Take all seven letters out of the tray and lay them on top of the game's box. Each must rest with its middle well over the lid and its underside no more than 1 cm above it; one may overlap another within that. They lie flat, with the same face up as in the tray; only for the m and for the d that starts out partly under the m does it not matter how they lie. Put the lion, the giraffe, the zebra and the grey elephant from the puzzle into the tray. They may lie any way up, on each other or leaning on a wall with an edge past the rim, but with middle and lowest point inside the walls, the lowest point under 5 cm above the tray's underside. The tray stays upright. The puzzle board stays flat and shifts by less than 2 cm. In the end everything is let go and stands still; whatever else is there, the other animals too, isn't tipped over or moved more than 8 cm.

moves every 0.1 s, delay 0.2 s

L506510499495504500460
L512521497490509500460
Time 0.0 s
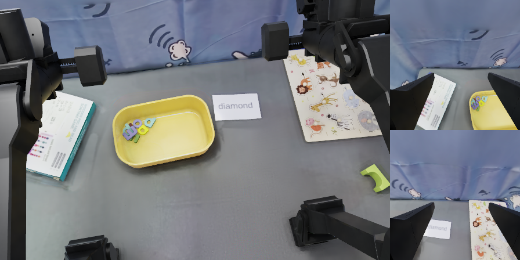C568 R551625358489566575599498516085 L438625337487567573599501517087

L521536494478519502460
L527545492469527504481
L529545491465531510500
L527542491465532513500
L525542492467532518500
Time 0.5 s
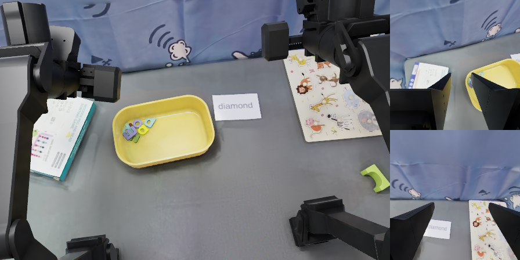C568 R551625358489566575599498516085 L448640334502588547599505486031

L525544492468531521500
L526551492474528522500
L526557493480525521500
L518548495489514512500
L512535498497505504500
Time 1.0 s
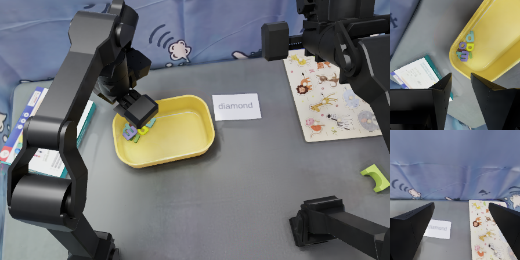C568 R551625358489566575599498516085 L461663328484599497574510434030

L504516500
L501505500
hold
hold
hold
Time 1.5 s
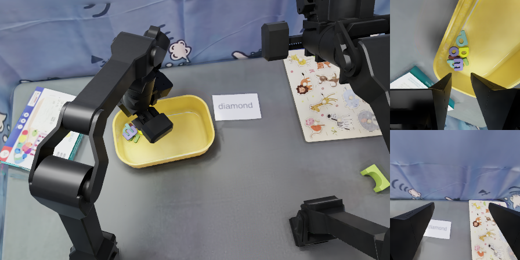C568 R551625358489566575599498516085 L465675327476597493567511426030

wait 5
L497508500
L494515499500499500500
L491526497
L490533497
L491531497
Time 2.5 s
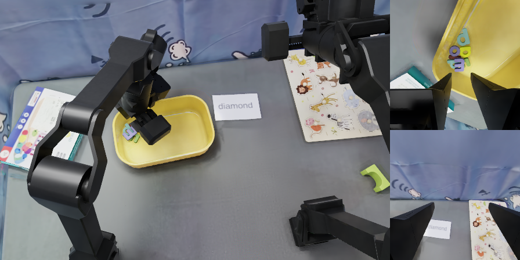C568 R551625358489566575599498516085 L463680327477597493568511428030

L494524498
L496515499
L497510499
L499505500500499500495
L499502499500499501495
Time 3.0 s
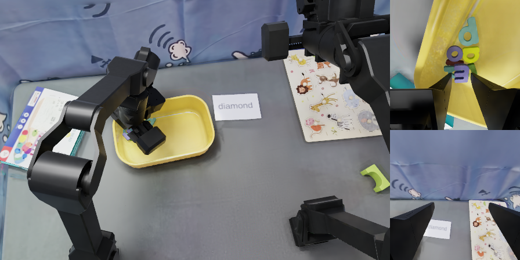C568 R551625358489566575599498516085 L460691326477597494568511427030

L500500500500500501493
hold
L501494500500500500492
L503487500500500500492
L506474501500500499492
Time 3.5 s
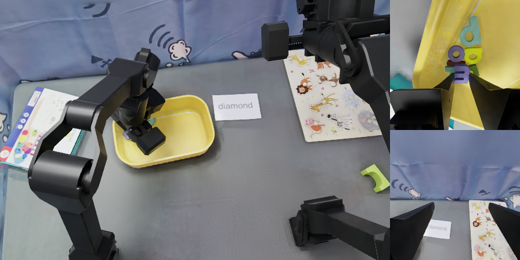C568 R551625358489566575599498516085 L460691326476597494568512428021

L508463501500500500492
L507468501500500500495
L505478500500500500495
L502490500500500500506
L501497500
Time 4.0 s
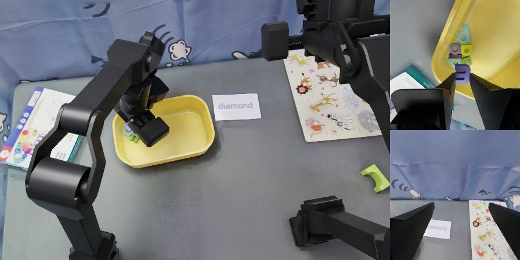C568 R551625358489566575599498516085 L463678326476597494568512427019

hold
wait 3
L490499501
L480497502499500499500
L458497504497500498500
L441497507496500498500
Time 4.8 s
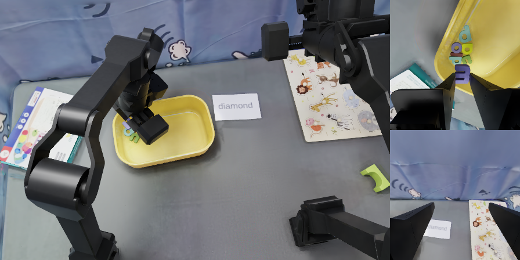C568 R551625358489566575599498516085 L461676327477597493568512428019

L430502509495500498500
L429507509495500498500
L441516508497501499500
L454523507498501499500
L474521504
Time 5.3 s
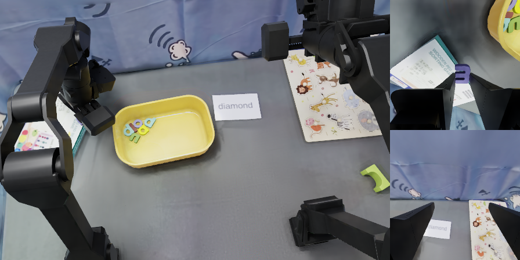C568 R551625358489566575599498516085 L431678330481597486569503428019

L488514502
L498507501500500500514
L500502500500500500512
L500500501500500500506
hold
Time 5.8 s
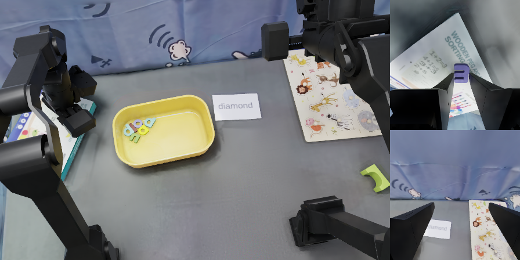C568 R551625358489566575599498516085 L421685331483597484569501427029

hold
hold
hold
hold
L503491499
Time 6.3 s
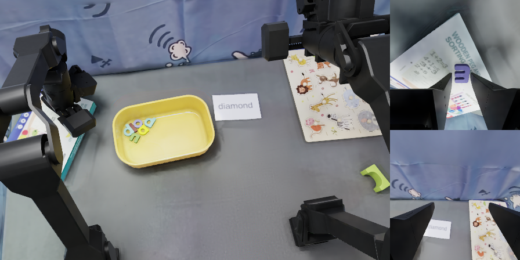C568 R551625358489566575599498516085 L421685331483597485569501427030

L505483498
L520470494502495499483
L533461491503491497483
L550468488505485495495
L560480485506481493507
L563501485506480494500
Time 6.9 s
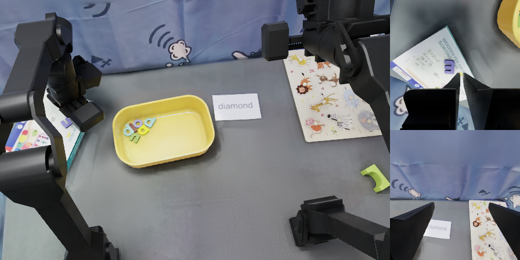C568 R551625358489566575599498516085 L431673329485598486574502433010

L563515486506481495500
L552534487504486496500
L541543491503490497500
L523537494501496499500
L511527497
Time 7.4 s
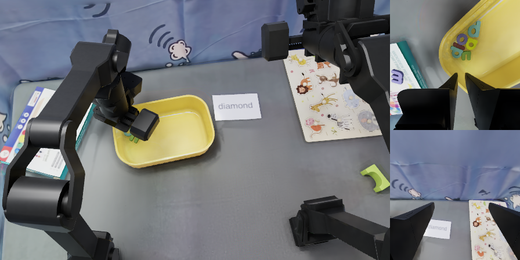C568 R551625358489566575599498516085 L460678322495600493591501458012

L503512500
L501504498
hold
hold
hold
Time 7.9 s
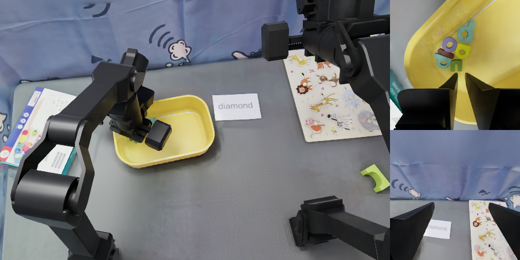C568 R551625358489566575599498516085 L465687321496600493592501460012

hold
L500505500501499500500
L500511501500498499500
L500514500
L500513499
L500511499
L500508499
L500505499500499500495
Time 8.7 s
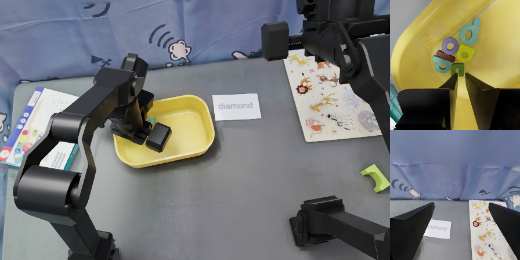C568 R551625358489566575599498516085 L464692321496600494592501462012

L500503499500499500495
L500503498
L500503498
L500495498499501500495
L501487499499501500495
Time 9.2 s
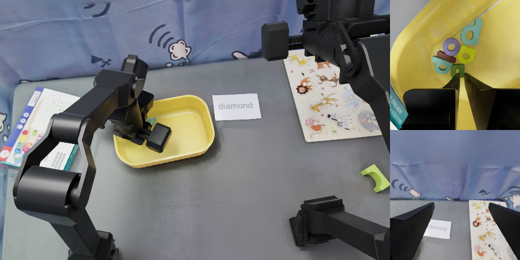C568 R551625358489566575599498516085 L464692322496600495593502463006

L501472499
L501459501499500500506
L502464501
L501475500
L501489500
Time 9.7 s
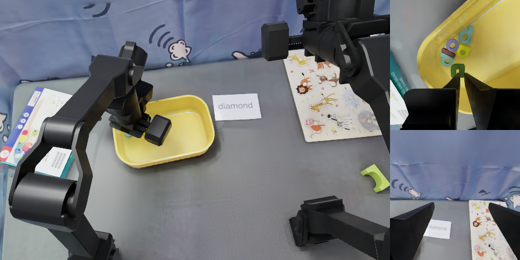C568 R551625358489566575599498516085 L465681322496600493593502462005

L500497500
hold
hold
hold
hold
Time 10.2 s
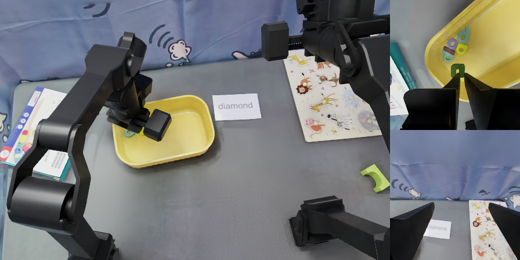C568 R551625358489566575599498516085 L465676322496600493592501462005

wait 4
L489499499
L478498498
L454497497502500501500
L437497495
L426504494
L425508495502500500500
L437518495
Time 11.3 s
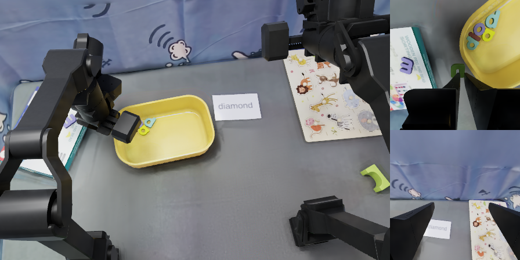C568 R551625358489566575599498516085 L441676320497600495593501463005

L448524496
L470522499
L486515499
L497507500500501501514
L499503499500500501509
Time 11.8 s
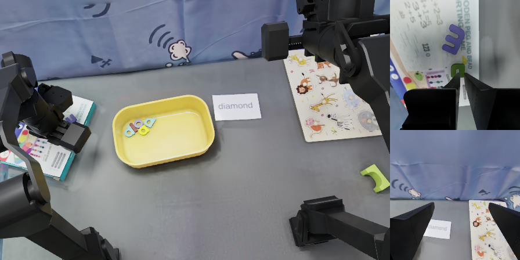C568 R551625358489566575599498516085 L420684318497600496593501462005

hold
L500500500500500500495
hold
hold
hold
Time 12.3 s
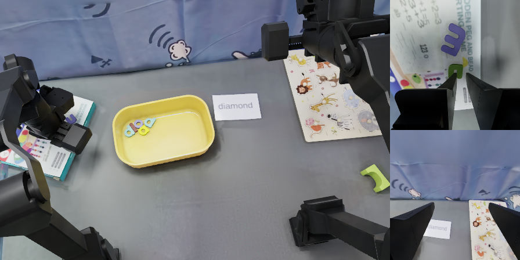C568 R551625358489566575599498516085 L420686318497600497593502462013

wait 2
L503491501
L507482501
L526470503500492499521
L543463506501483498521
L559471509502474498509
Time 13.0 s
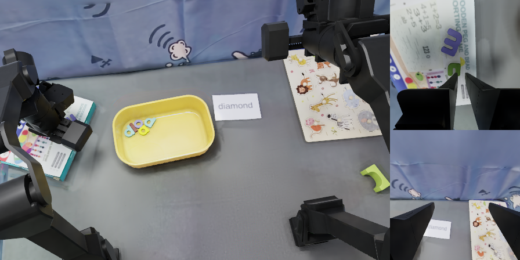C568 R551625358489566575599498516085 L424679319497600496594502465024

L566483510503468498500
L568500511502467498500
L568511511502467498500
L559528510501476498500
L551540509501484498500
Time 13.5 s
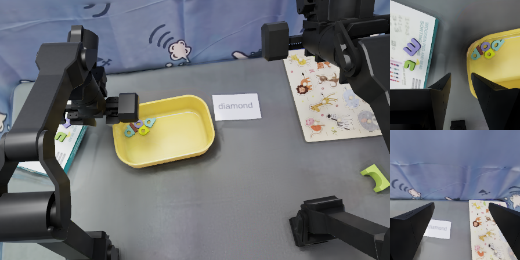C568 R551625358489566575599498516085 L452672324498600498599502511032

L530536506500493499500
L515527502
L504513501
L502505499
hold
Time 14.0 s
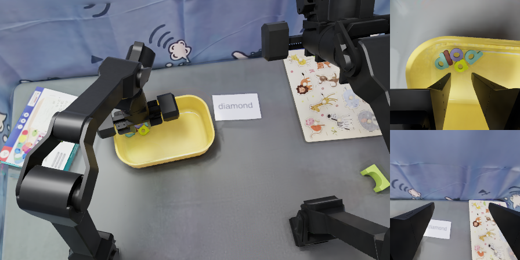C568 R551625358489566575599498516085 L469687328499600499595501530032

hold
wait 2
L500506500
L500511500500501500500
L500513500
L500512500
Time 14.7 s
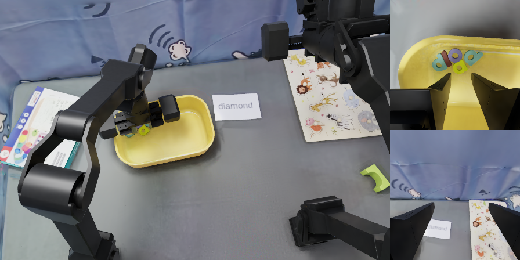C568 R551625358489566575599498516085 L470689328499600499595501530032

L500510500
L500508500
L501504500500500500495
L500501500500500500495
L500500499500500500493
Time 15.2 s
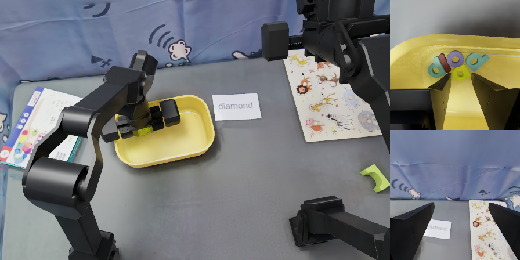C568 R551625358489566575599498516085 L470694328499600499596501530032

hold
L500492499500500500495
L500484499500501500492
L500469500501501500495
L500458499501500500492
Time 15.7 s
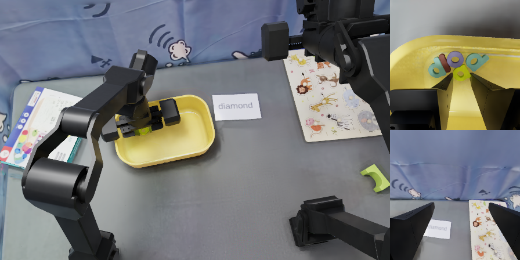C568 R551625358489566575599498516085 L470692328499600499596501530025

L500463499500500500495
L500474499500500500495
L500488500500500500506
L500496500
hold
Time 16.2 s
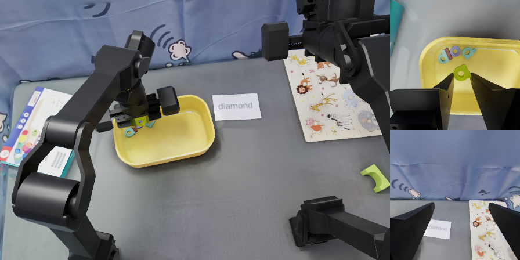C568 R551625358489566575599498516085 L470677328499600499596501529023

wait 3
L491498498
L482498495
L462498489502500501500
L446498485504500502500
L436500481505500503500
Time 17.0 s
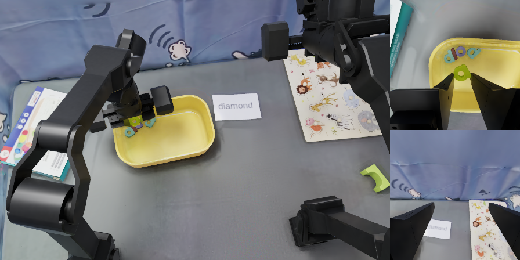C568 R551625358489566575599498516085 L465676326499600499596501529023

L434502480504500503500
L435507480504500502500
L435511482504501502500
L445519484
L454522487501500501500
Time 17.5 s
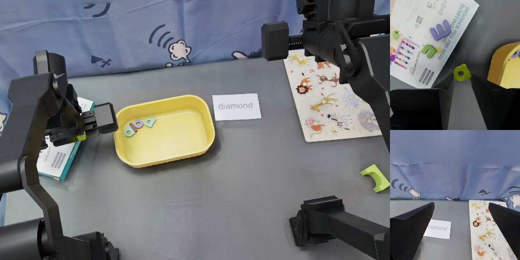C568 R551625358489566575599498516085 L430678316496600507595502530023

L474519492
L488514496
L497507499500501500514
L500503499500500500511
L500500501500500500506
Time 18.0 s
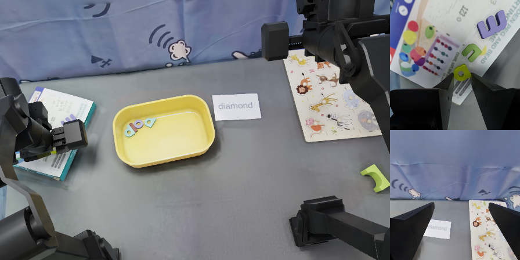C568 R551625358489566575599498516085 L418686312495600508596502529026

hold
hold
hold
hold
hold
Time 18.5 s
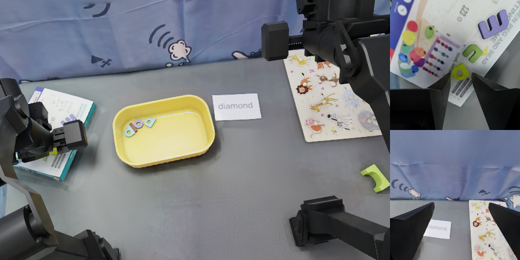C568 R551625358489566575599498516085 L418686312495600508596502529033

L507491501
L513482503
L534474512502494500506
L553472517504488499506
L567478522505482500500
L569487523505478500500
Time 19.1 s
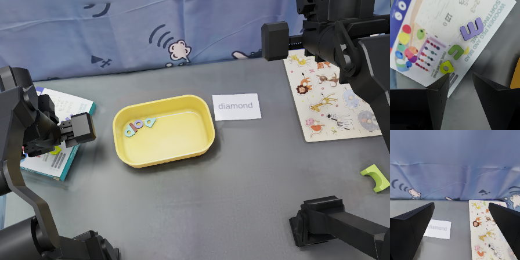C568 R551625358489566575599498516085 L427679315495599509594502534038

L570499524505477501500
L570505525504478500500
L565517525503483500500
L560526525502488500500
L539529518501494501500
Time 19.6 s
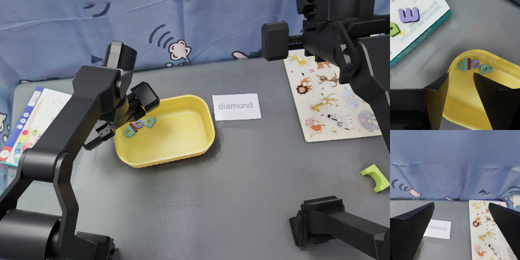C568 R551625358489566575599498516085 L461676327488598513577501564039

L521524512
L506514506
L502505502
hold
hold
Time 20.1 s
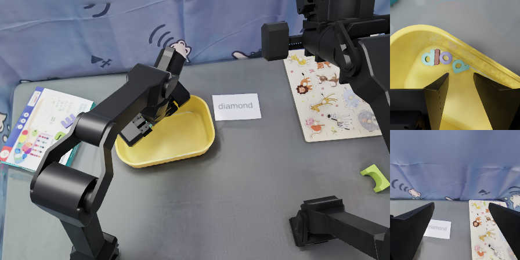C568 R551625358489566575599498516085 L475687334485598514572501570039

hold
L498505501
L497510503500498500500
L498513503
L498512503
L498510502
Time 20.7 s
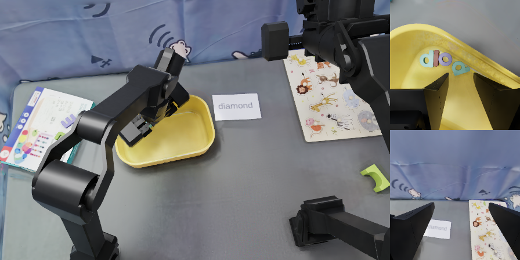C568 R551625358489566575599498516085 L474690335485598513571501571039

L499508501
L500504501500500500495
L500502500500500500495
L500501500500500500494
L500500500
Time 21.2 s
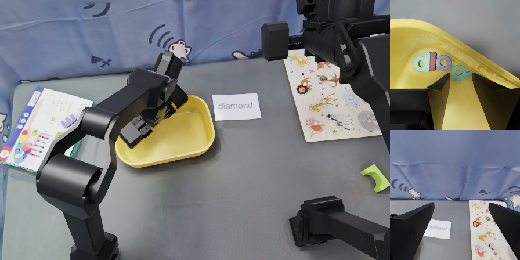C568 R551625358489566575599498516085 L474693336485598513570501572033

L501493498500500500492
L502485496499500500492
L505469495500501499492
L507459494501500499492
L505464494500500500495
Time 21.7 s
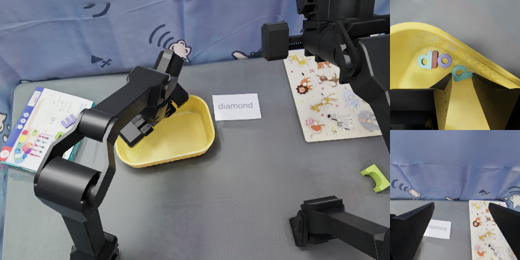C568 R551625358489566575599498516085 L474688334485598513570502571029

L504474496500500500495
L502488498500500500506
L501496500
hold
hold
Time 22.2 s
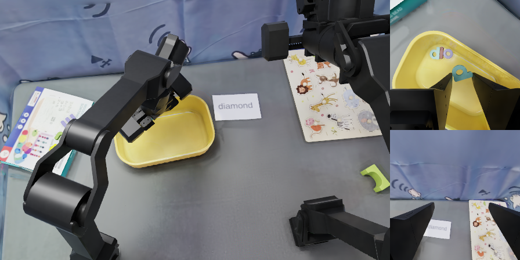C568 R551625358489566575599498516085 L476677333485598513570501571029

hold
L490499502
L481498503
L460497507
L444497511
L433499512499500499500
L432501512
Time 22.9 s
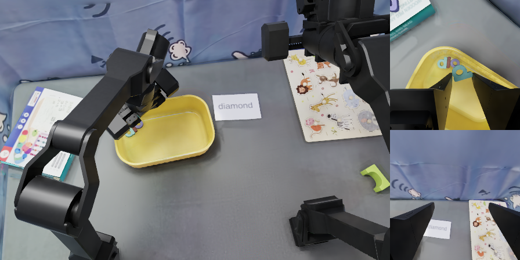C568 R551625358489566575599498516085 L466676335485598513570501572029

L432505513498500499500
L432510513
L441516512
L451521510
L472519506
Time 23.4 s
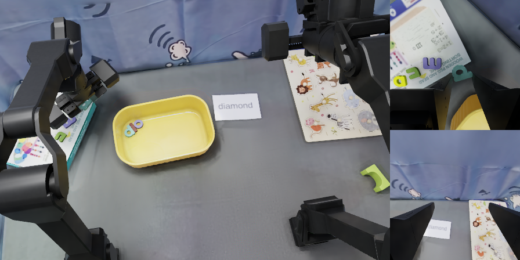C568 R551625358489566575599498516085 L432679340488599510570501572029

L487513503
L497506501500501500514
L499503500500501500511
L500501499500500500506
hold
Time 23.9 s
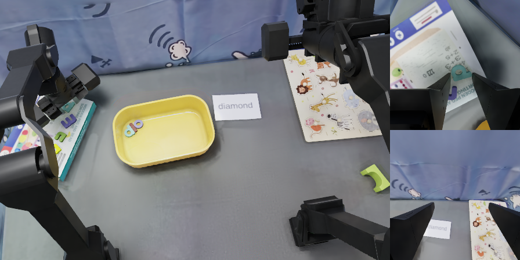C568 R551625358489566575599498516085 L421686342488599510570501571038

hold
hold
hold
hold
hold
